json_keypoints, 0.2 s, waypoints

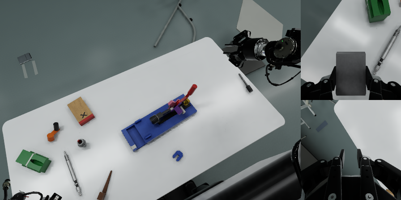R 484 -365 206, 70 5 -71, -63 51 -59, 29. L 257 478 113, 28 19 -94, 54 -84 -1, 53. Camera 136 167 847, 40 -20 -89, -45 -89 0
{"right": {"points": [399.2, -370.2, 291.7, 499.0, -377.1, 221.0, 468.0, -352.1, 192.0]}, "left": {"points": [222.9, 454.8, 225.8, 276.5, 446.8, 112.7, 237.3, 508.4, 113.3]}}

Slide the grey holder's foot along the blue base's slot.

{"right": {"points": [399.2, -369.9, 291.6, 499.2, -377.1, 221.1, 467.9, -351.9, 191.7]}, "left": {"points": [230.4, 443.1, 257.5, 274.3, 437.0, 144.8, 257.0, 464.3, 141.3]}}
